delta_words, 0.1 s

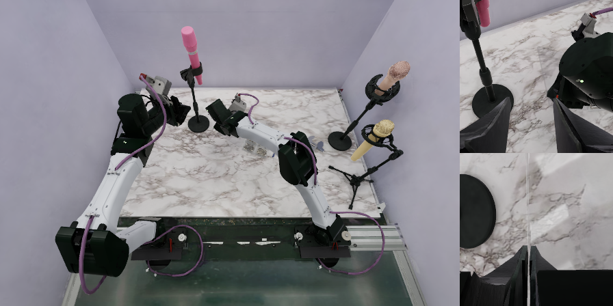R -30 754 581, -2 69 73, 85 39 -35, 2. L -154 524 492, 51 12 85, 86 -7 -51, 35. Camera 840, 1 86 50, 100 -1 0

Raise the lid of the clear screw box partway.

R right 4 up 39 away 11 tipaway 6 cw 2 tipleft 5 close 2 L right 1 down 28 away 23 cw 3 tipleft 3 close 9
